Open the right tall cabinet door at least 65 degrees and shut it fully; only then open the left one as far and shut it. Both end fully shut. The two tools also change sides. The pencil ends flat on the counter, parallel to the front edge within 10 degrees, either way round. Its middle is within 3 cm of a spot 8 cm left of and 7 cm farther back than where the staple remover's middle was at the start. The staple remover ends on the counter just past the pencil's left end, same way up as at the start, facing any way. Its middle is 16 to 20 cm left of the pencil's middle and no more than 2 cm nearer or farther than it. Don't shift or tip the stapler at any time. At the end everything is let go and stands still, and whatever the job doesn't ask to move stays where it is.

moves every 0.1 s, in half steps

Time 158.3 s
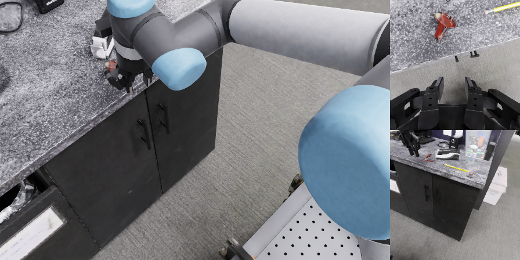C558 R467679392491598517587500550034

hold
hold
hold
hold
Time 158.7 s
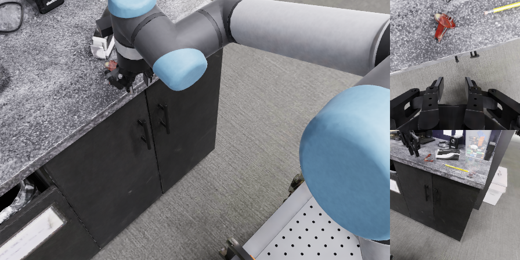C558 R468679392490598517587500550034

hold
hold
hold
hold
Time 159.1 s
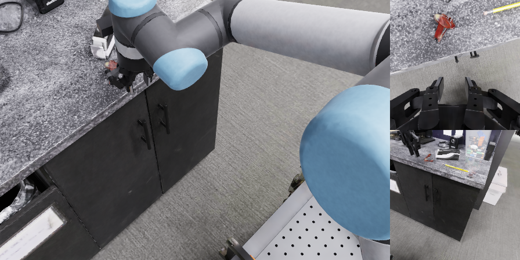C558 R468679392490598517587500550034

hold
hold
hold
hold
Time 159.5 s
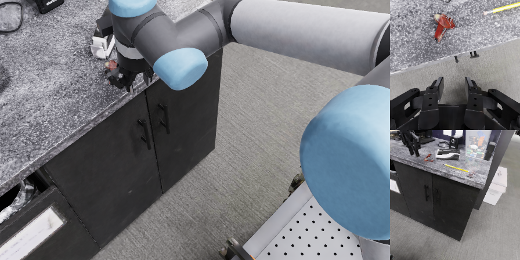C558 R468679392490598517587500550034

done
